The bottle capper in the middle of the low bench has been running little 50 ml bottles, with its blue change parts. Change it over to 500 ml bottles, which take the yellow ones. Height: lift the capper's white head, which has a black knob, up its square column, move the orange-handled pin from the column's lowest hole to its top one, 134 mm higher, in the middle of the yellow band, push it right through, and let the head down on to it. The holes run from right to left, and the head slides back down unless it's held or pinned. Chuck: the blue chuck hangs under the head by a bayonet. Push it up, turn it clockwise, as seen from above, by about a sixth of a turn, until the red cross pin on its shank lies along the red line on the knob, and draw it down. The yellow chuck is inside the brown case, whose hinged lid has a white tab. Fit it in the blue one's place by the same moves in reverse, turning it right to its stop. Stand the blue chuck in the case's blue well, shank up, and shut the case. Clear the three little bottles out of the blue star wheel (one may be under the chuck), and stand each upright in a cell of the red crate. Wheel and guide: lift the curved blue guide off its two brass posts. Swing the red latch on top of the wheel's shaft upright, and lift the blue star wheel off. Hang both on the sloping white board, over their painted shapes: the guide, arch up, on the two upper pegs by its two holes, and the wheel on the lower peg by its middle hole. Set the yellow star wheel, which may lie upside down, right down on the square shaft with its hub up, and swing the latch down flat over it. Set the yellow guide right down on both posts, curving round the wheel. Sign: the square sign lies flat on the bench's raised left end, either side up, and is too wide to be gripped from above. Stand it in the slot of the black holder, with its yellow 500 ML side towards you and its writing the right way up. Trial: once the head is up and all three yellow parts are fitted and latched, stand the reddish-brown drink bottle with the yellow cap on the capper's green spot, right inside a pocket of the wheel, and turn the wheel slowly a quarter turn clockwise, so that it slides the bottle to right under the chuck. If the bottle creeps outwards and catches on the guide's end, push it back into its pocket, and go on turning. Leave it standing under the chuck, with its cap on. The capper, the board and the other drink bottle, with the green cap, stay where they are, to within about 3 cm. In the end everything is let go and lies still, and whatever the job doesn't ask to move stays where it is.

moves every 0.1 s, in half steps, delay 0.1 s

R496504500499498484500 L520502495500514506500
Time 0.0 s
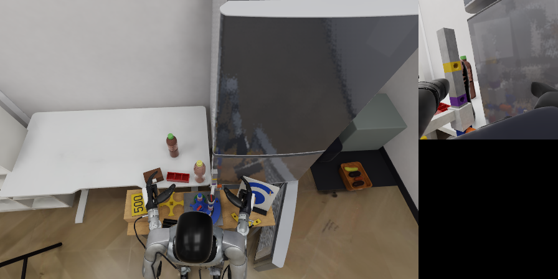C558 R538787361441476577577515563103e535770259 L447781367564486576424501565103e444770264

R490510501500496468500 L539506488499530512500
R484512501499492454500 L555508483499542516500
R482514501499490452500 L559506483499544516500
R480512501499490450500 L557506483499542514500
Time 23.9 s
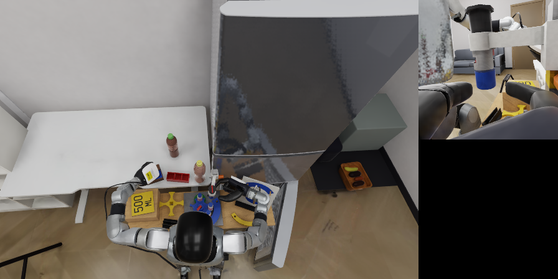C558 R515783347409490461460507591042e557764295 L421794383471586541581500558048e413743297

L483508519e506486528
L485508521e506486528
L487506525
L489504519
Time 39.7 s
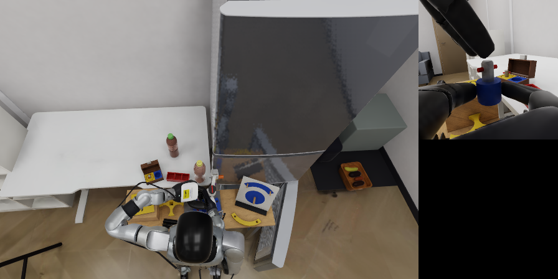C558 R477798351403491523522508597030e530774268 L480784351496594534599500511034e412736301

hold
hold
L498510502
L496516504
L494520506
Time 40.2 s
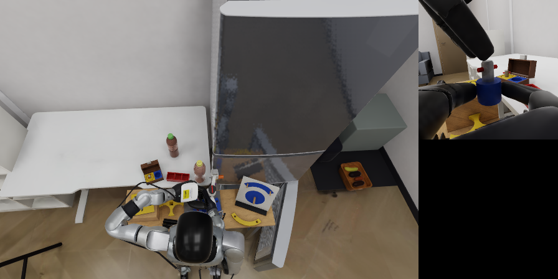C558 R477798351403491523522508597030e530774268 L480785351496594534599500511034e412737300

L496516506
L498514504
L498514504
L498516504
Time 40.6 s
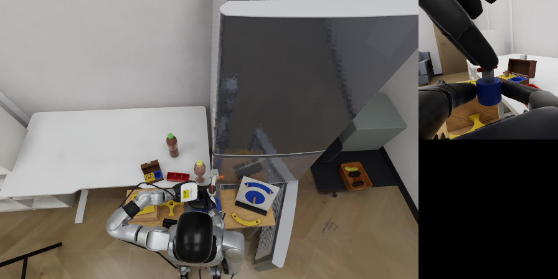C558 R477798351403491523522508597030e530774268 L479788352496594534599500512034e413738300

L498516504
L498512500
L498506498
hold
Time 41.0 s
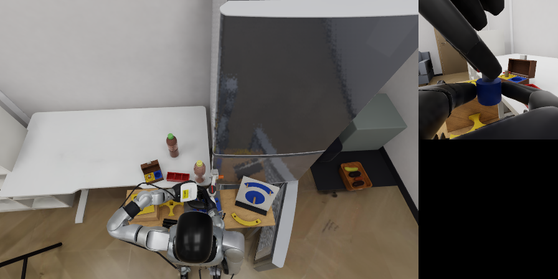C558 R477798351403491523522508597030e530774268 L479790353496594534599500512034e413739300

hold
L500500498500502500468
L502500498498502500468
R504502502 L498500500500500502491
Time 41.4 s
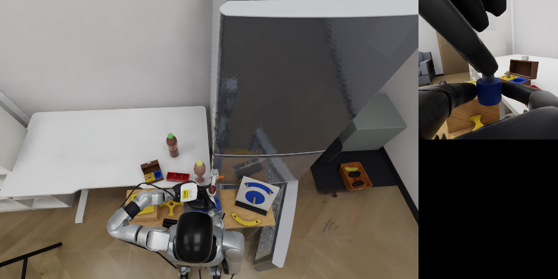C558 R476798351403490522521507597030e530774268 L479790352497594534599499511014e413740300

R504502502 L500502498498500502492
L500500500500500502492
hold
hold
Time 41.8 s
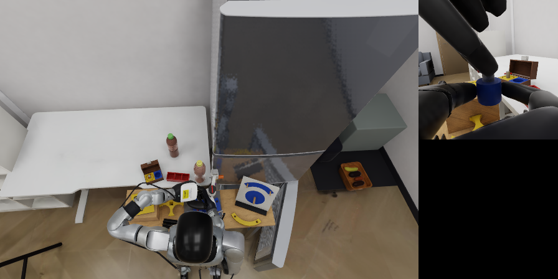C558 R476798351403490522521507597030e529775268 L479790352496594534599500511014e413740301

hold
hold
R502502500500500498527
R502502500500500498527
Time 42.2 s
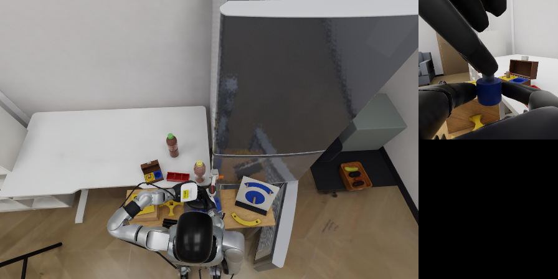C558 R476798351403490522521508597030e529774268 L479790352496594534599500511014e413740301

R502500500500500498521
R496498498500498500506 L502498500
R494496496 L502496500
R496498496500498500505 L502496500
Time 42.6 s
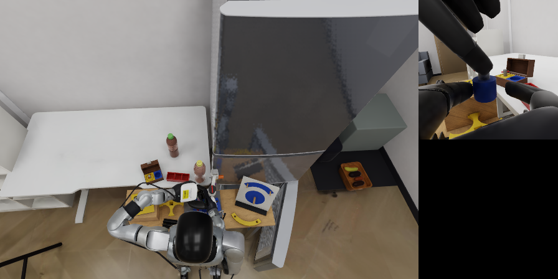C558 R477799352403491524523508597041e530774267 L478790352495594534599502511014e413740301

R496498498500498500505 L504498502
R526500493
R555504489502498498500
R575496480504498492500
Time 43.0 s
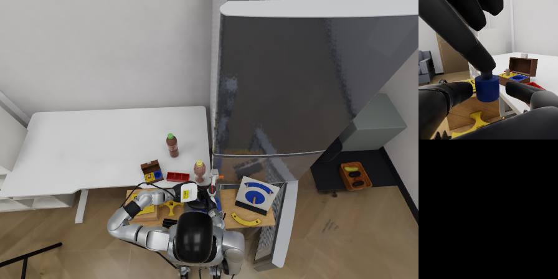C558 R478799350403492521521508597041e531774267 L479790352496594534599501511014e413740301

R583488477507500488500
R575484474509500485500
R577482478511498481500 L475502517500490500492
R579480480511498477500 L452504537500478500492
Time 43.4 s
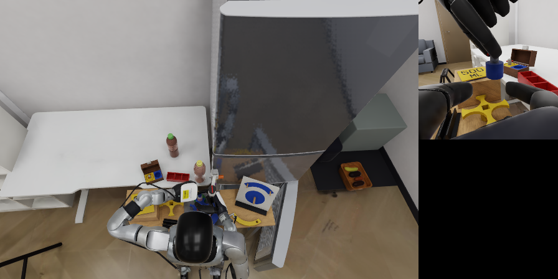C558 R491800345402500519519505598041e539771262 L478790352496594534599501511014e413739300

R581480482511498475500 L435502550500472500492
R581478486511500475500 L433500556502470500492
R584478489513500475500 L429500556502470500492
R584480493513500475500 L431500554502470500492
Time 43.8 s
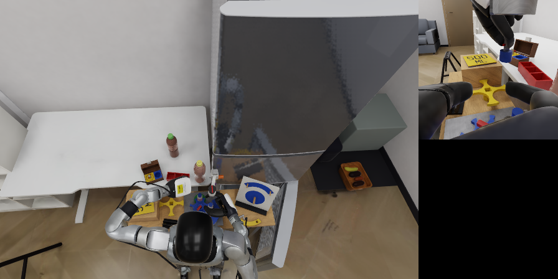C558 R503798340402514515515498599042e546766258 L468791360491594532597501526014e412738299

R586480497513498473500 L429500554502470500492
R588480501513500473500 L427500554502468500492
R588480503513500473500 L429500554502468500492
R591482509513502473500 L429498556502468500492
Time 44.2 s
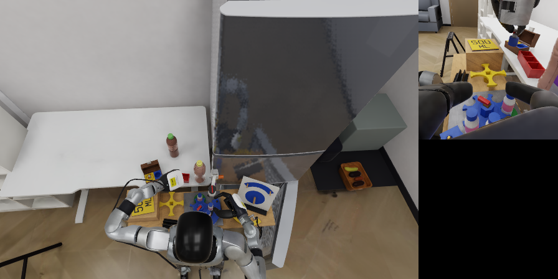C558 R515796338405528512510490599042e553761257 L457793368485594530591501542014e412738299

R595484511510502471500 L429498556502470500492
R595482513510502471500 L429500554502470500492
R597480519512502471500 L429502550500470500492
R599478523512502471500 L427502552500468502492
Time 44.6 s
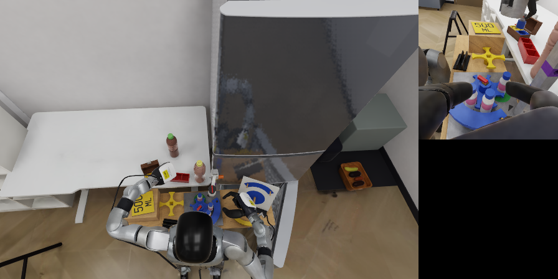C558 R528795338410542510504485599042e558757258 L445793377481594527582500558014e413739301

R598478527513504473500 L427500552500468502492
R594476529513504473500 L442524537500476502492
R586476531513504477500 L455540524500484502492
R578476532513504479500 L471544518500490502492
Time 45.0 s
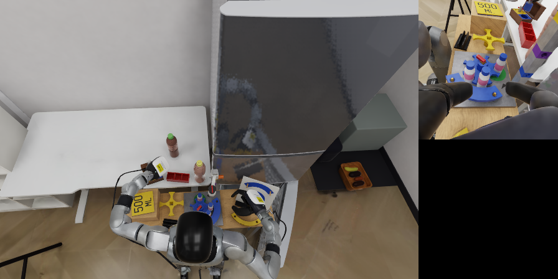C558 R540794341417555509498480598042e562754262 L435796385477594524572500570014e415741304

R570478528511506483500 L475534515502492502492
R559480523509508485500 L481522513502494502492
R553480521509508487500 L487506511
R549478523509506489500 L492498506
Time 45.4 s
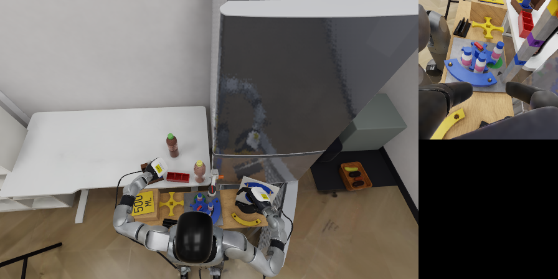C558 R546794343421561509494478597042e565754265 L432803386476594522568501573014e416744305

R549476523509506489500 L496494504
R547478521507508490500 L496494504
R543478520508508492500 L496494504
R545476522510508491500 L496494504
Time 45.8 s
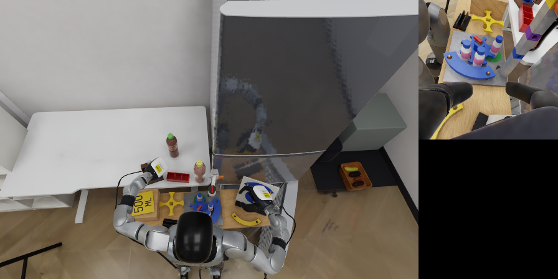C558 R549794345424564509492477597042e566753267 L431803387475594522568500573014e417744306

R545474522510508491500 L498494504
R539476518508506494500 L498496502
R533476516508508496500 L498496502
R531476516508508498500 L500496502
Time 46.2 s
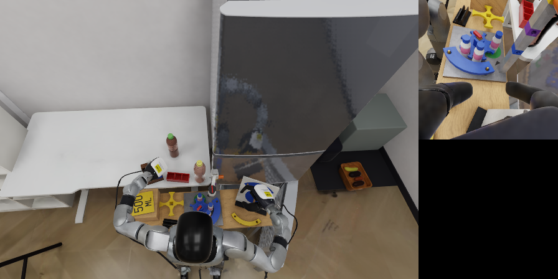C558 R552793346425566509491477597042e566753269 L431803387475594523568501573014e417744306

R527476515508508498500
R527476515508508498500
R527476515508508498500
R523478513508508500500
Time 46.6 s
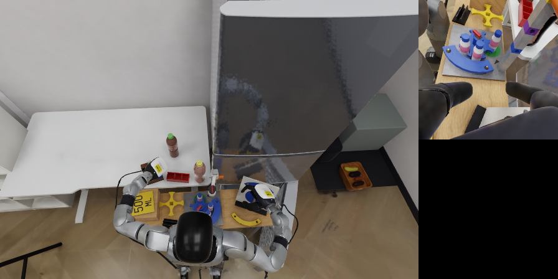C558 R553793346426567510492476597042e567753269 L431803387475594523568501573014e417744306

R517484509506506500500
R508490506
R504496502
hold
